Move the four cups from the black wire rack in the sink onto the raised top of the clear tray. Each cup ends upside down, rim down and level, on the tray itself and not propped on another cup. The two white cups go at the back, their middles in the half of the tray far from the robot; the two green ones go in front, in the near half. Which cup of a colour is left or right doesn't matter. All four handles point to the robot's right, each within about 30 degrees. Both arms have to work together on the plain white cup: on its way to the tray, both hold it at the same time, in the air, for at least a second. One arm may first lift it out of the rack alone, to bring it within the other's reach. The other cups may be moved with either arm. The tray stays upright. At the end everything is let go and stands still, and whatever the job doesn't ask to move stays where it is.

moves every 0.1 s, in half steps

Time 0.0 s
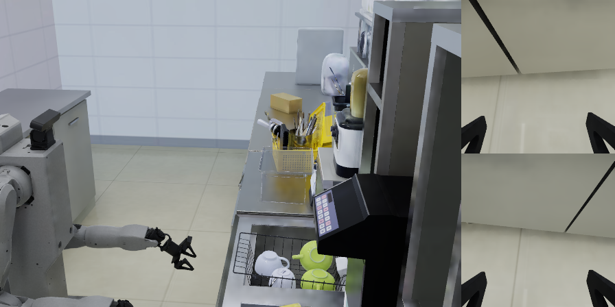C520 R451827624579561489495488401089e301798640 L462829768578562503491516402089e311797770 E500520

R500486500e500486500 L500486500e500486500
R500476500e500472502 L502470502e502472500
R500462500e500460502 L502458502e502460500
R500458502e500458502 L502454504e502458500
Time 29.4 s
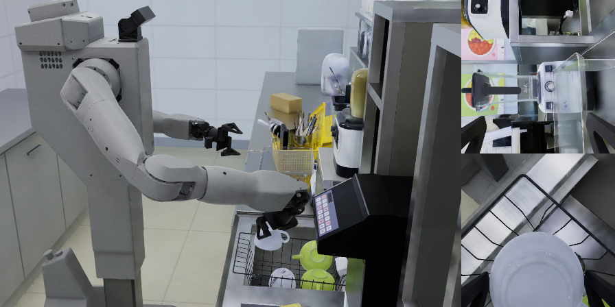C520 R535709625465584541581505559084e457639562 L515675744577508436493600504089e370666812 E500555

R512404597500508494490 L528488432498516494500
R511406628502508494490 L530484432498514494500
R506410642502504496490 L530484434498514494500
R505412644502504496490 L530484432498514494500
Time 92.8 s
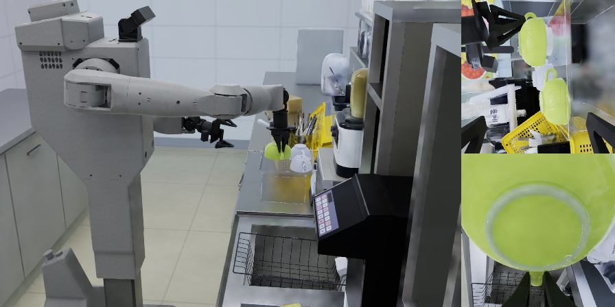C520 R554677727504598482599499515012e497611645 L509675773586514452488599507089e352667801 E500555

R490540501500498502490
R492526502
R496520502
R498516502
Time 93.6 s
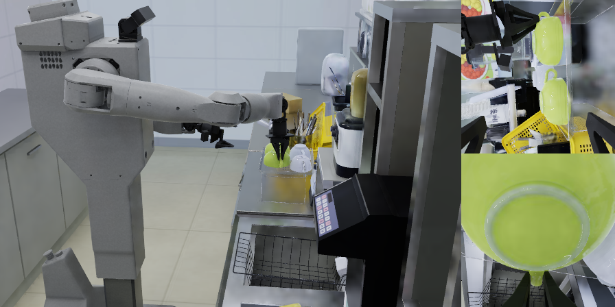C520 R554684727505598482599498516012e496617645 L509675773586514452488599507089e352667801 E500555

R494520504
R492520502
R492512502
R492504504
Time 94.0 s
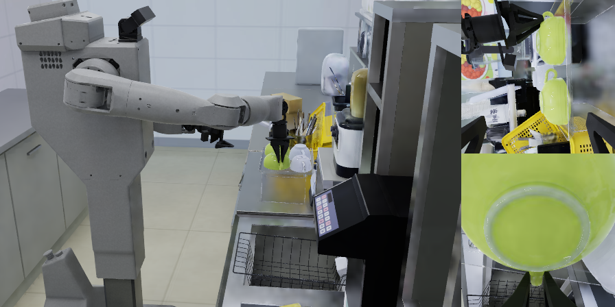C520 R554687727504598482599499516012e495619646 L509675773586514452488599507089e352667801 E500555

R494504504
R494504502
R494504504
R496502502
R496500502
R496500502
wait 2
R498498500500500500516
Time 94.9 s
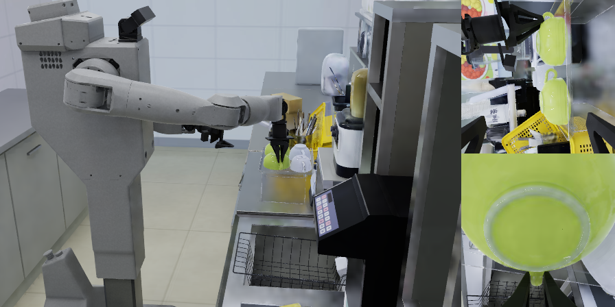C520 R553687727504598482599499516012e495619646 L509675773586514452488599507089e352667801 E500555

R498498500500500500516
R500498498500500500515
R502496498
R503478490
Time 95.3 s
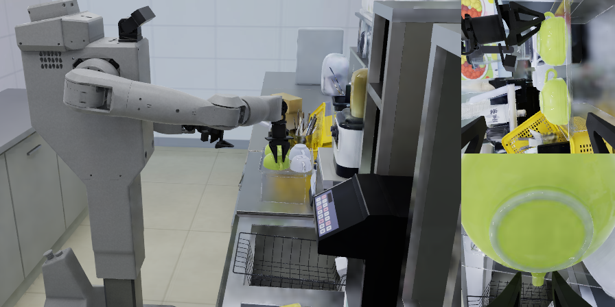C520 R553687728504598482599499516027e495619645 L509675773586514452488599507089e352667801 E500555

R503462484
R496448460512502499510
R494440434522506497510
R480454399538512500524e478568323
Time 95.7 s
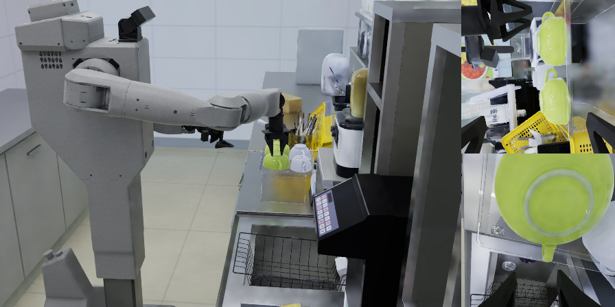C520 R550678725504600491599497517039e496619635 L509675773586514452488599507089e352667801 E500555

R471466373548514499519e433650308
R454484368554516501525e411670305 Le498500498
R440494361558516501516e392672300 L500494500e498508500
R440492359558516501519e385658308
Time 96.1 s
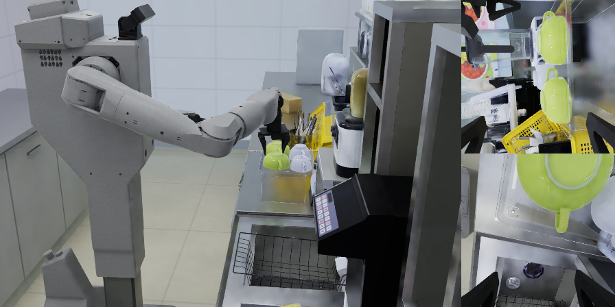C520 R545674715503599512599496513070e489632616 L509675773587514452488599508089e352666800 E500555

R451488353556518497511e379640317 L500506498
R462486362548518495512e385616340 L500504500
R463490378542514498507e392598366
R462500404532510498508e410578399
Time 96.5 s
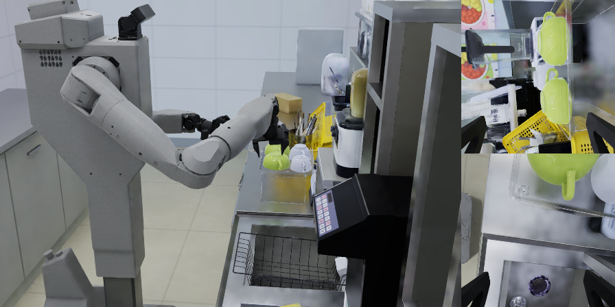C520 R541670700507594535600491504084e477646598 L509675773586514452488599508089e352666800 E500555

R470508430522506501505e430558428
R479514455510504501500e458536458
R489514479504502502500
R496502498 L500504500
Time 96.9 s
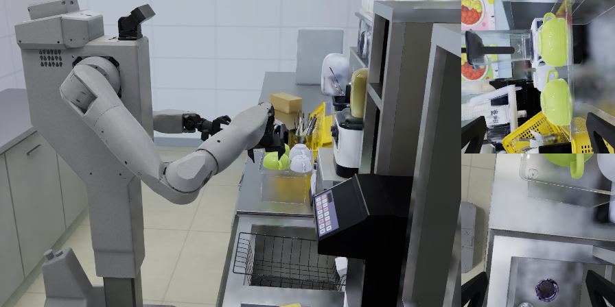C520 R537672692506591541600493501087e468653589 L509675772586514451488599508089e353666800 E500555

hold
R504502498
R502502498
R504502496 L500504500
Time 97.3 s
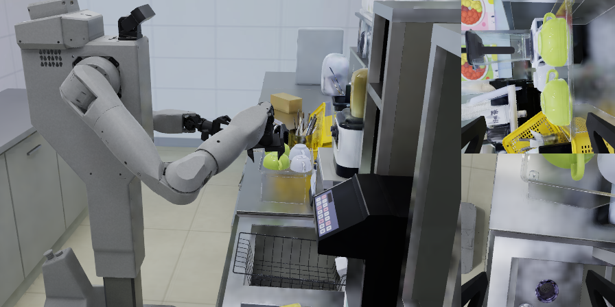C520 R537672692507591542600492501087e467653589 L509675772586514451488599508089e353666800 E500555

R502502496
hold
hold
hold
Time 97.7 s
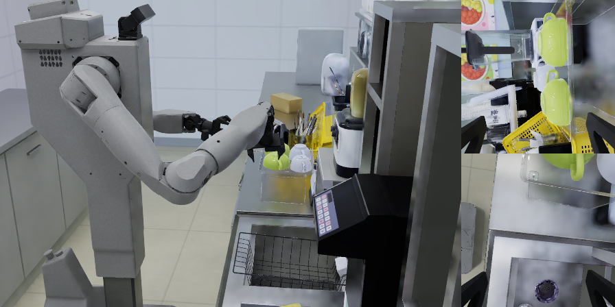C520 R537671692507591542600492501087e467653589 L509675772586514451488599508089e353666800 E500555

hold
hold
hold
hold
